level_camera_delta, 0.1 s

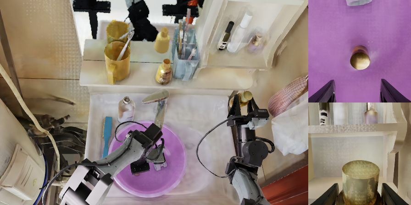R 357 737 458, -4 -33 94, 100 2 5, 47. L 25 1050 324, 1 100 1, 24 1 -97, 48. Camera 1058, 7 86 50, 100 -9 0

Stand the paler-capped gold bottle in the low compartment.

R504486502504502499488 L497510498498499502501
